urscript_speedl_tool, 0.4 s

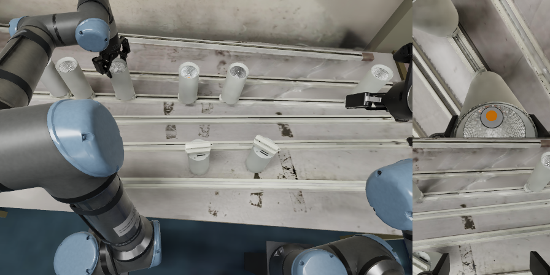R 387 479 310, 6 88 47, 100 -2 -9, 88. L -318 705 605, -8 100 -2, 56 6 83, 76. Camera 892, 1 91 42, 100 -2 0

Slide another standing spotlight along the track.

speedl(in_tool([0.000, 0.000, 0.000, 0.00, 0.00, 0.00]), a=5) # right
rq_move(0) # right
speedl(in_tool([-0.049, 0.032, -0.004, 0.00, 0.00, 0.00]), a=5) # left
rq_move(150) # left
